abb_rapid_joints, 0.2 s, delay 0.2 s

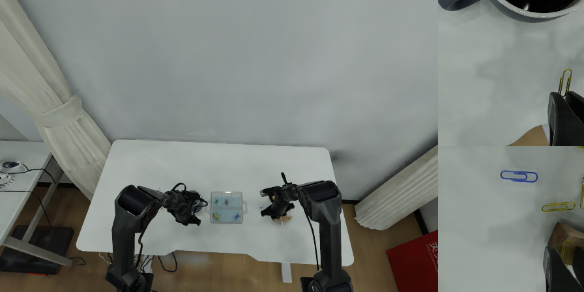R joints 16 131 -55 -1 21 1, 301 -214 44, -4 0 -100, 29 -96 -1, 19. L joints -27 117 -46 7 24 -14, 247 174 84, -1 1 -100, -37 -93 -1, 7. Camera -84 10 1135, 57 3 -82, 4 -100 -1
T_ROB_R: MoveAbsJ [16.0,130.5,-55.4,-1.3,21.1,1.4], vmax, fine, tool0;
T_ROB_R: g_MoveTo 18.9;
T_ROB_L: MoveAbsJ [-27.5,116.5,-45.9,7.1,23.8,-14.1], vmax, fine, tool0;
T_ROB_L: g_MoveTo 6.9;

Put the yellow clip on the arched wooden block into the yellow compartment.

T_ROB_R: MoveAbsJ [16.1,131.9,-55.7,-2.4,19.1,2.6], vmax, fine, tool0;
T_ROB_R: g_MoveTo 18.7;
T_ROB_L: MoveAbsJ [-39.3,129.2,-73.0,4.4,38.8,-44.0], vmax, fine, tool0;
T_ROB_L: g_MoveTo 0.0;
